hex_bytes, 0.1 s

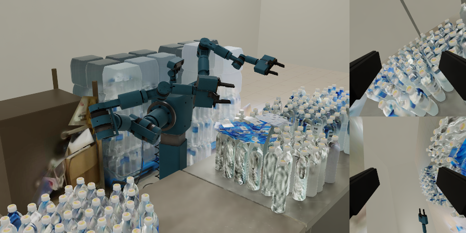R 245 494 1648, 99 12 11, -14 97 18, 72. L 699 587 2517, 72 15 -68, -63 54 -55, 72. Base. Camera 984, 0 34 94, 100 0 0

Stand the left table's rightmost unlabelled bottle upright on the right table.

83679284683081E7AF000800800800800800800000800800800
